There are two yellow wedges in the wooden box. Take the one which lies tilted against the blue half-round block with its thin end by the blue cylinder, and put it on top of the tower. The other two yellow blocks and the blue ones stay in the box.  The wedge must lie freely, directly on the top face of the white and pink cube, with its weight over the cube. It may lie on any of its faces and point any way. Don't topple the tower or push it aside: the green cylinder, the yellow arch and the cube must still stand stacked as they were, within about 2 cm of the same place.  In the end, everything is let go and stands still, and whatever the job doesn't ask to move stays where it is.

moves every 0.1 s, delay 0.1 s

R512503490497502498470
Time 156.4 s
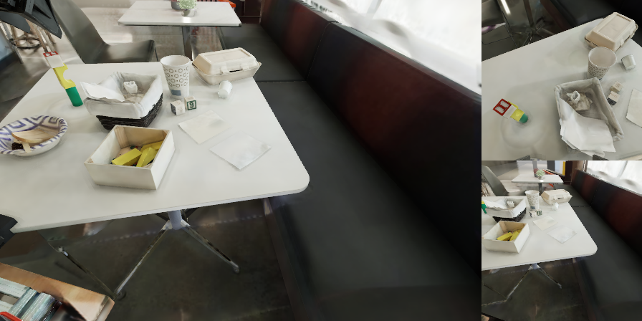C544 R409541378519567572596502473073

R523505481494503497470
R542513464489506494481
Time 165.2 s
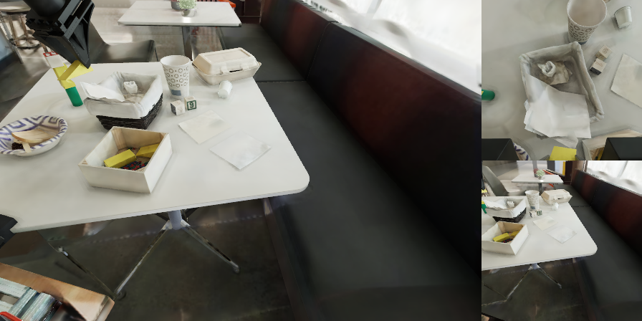C544 R420555377515588545595500469027

R434483563513499519490
R433483566513498519490
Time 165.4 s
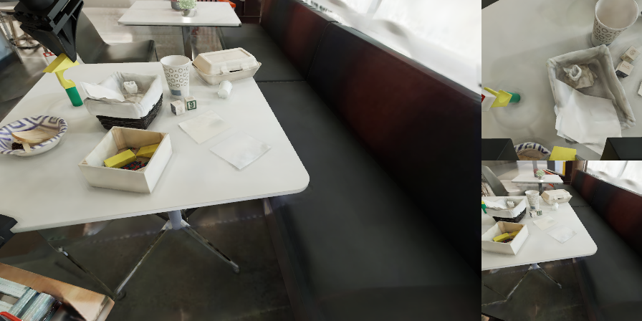C544 R407555385505588548595511471027

R440484562513499518490
R446485559514499517490
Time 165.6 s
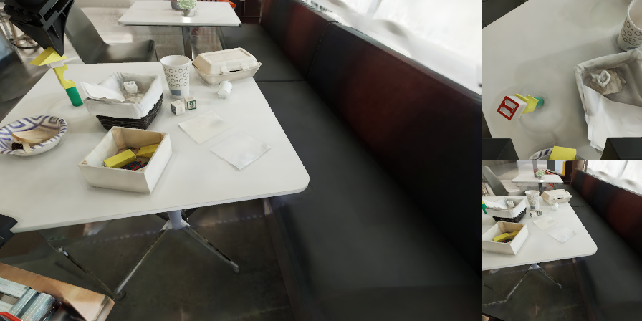C544 R396555392496587549594519473027

R459485551513501513490
R468483549514501509490
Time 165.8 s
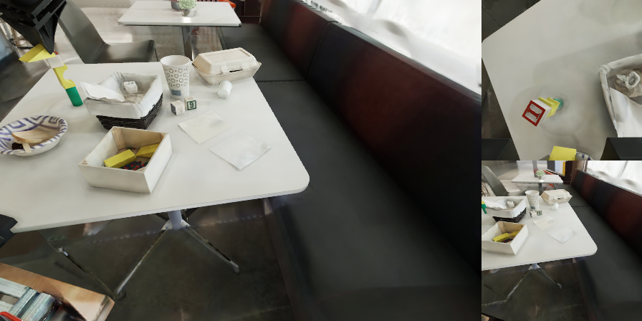C544 R390556395492587548593524473027

R480481543514501505490
R489480537514501503490
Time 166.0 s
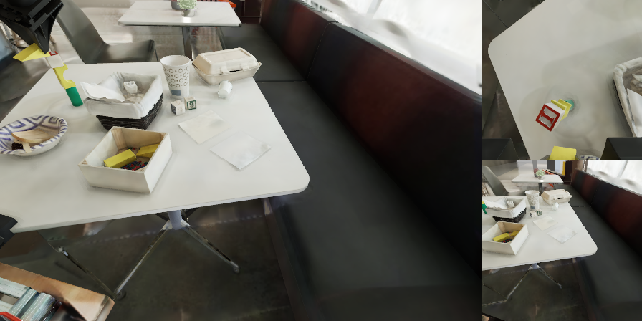C544 R386556398489587548592527472027

R495480532514501502490
R498481530514500502490
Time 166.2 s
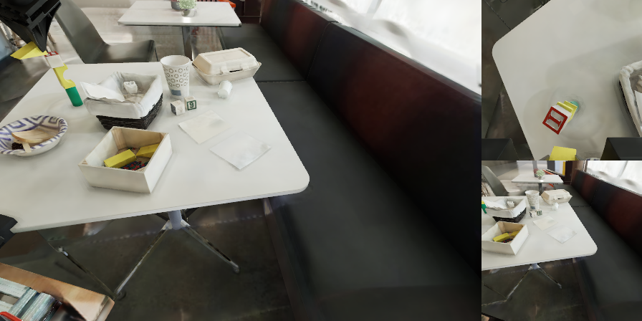C544 R384556399488587549592528472027

R498482530513500502490
R498482530513500502490
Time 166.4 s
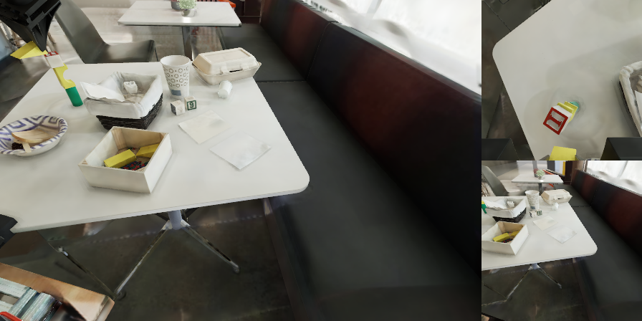C544 R384555399488586549592528472027

R498484527512500501490
R499488521510499501490
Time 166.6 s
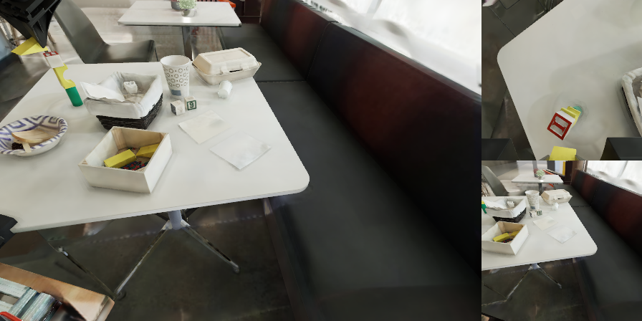C544 R384553403488584554591531473027

R499493514507499500490
R499496509504499500490
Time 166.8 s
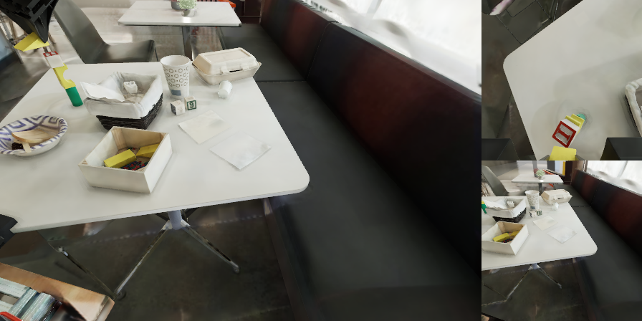C544 R384552405487582556591532474027

R500498505
hold
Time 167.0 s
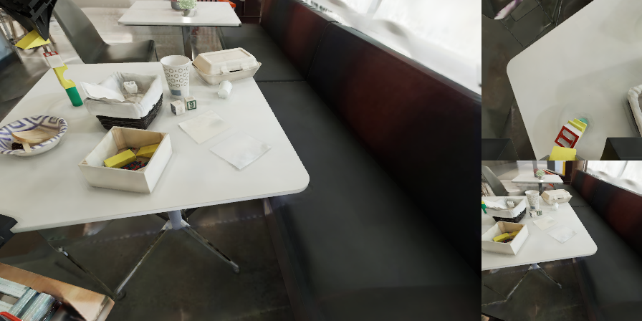C544 R384551407487580558591533475027

hold
R500501498
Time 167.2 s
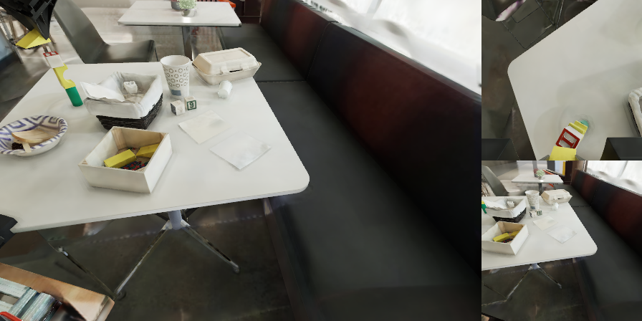C544 R384551407487580559591533475027

R500501498
R500501498
R500501498
R500501498
R500501498
R500501498
R500501498
R500501498
R500501498
R500501498
hold
R500504506499499497490
R499507513498497494490
R500507514498497493490
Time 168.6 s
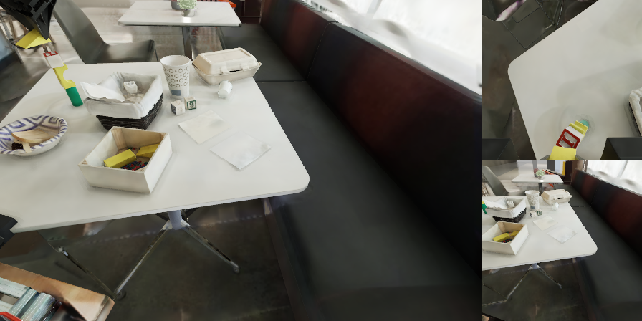C544 R383551408487580559591533476027

R502511510497498492490
R506512504496499491490
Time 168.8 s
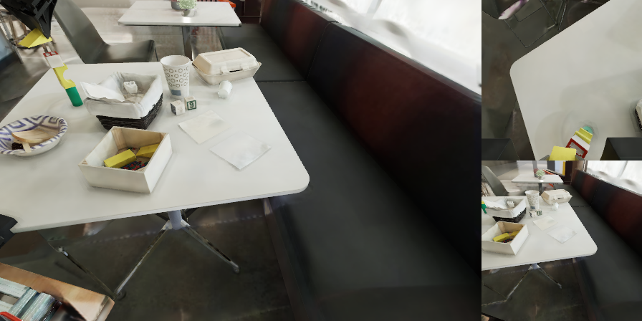C544 R382553412487580558593531479027

R508512503497499491490
R508511503497499491490
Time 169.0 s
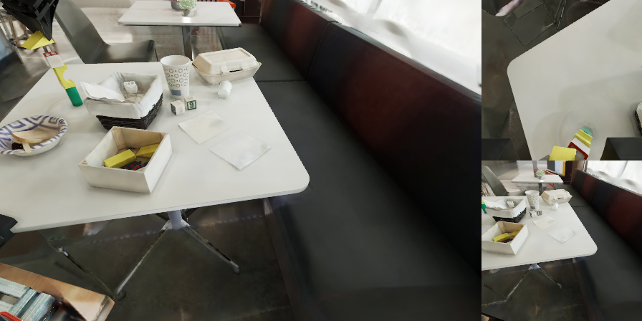C544 R382554412488581558594528480027

R507509501497500493490
R507508501498501495490
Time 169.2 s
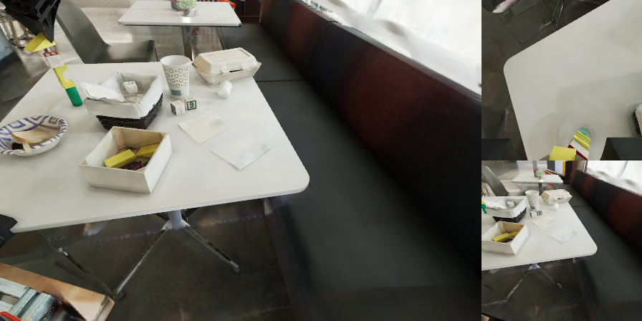C544 R382555413489582557595526481027

R507509500499501496490
R507508499499501496490
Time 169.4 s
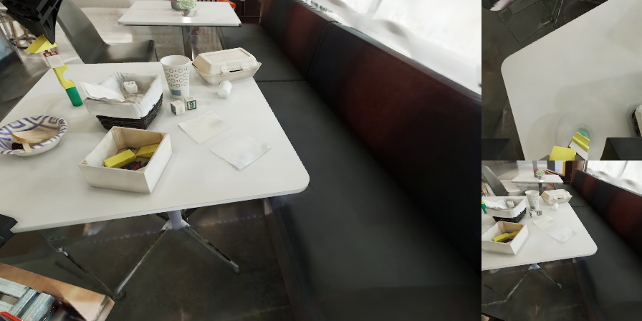C544 R382556413490582556595525481027

R506510499499501497490
R506512499499501497490
R506512499499501497490
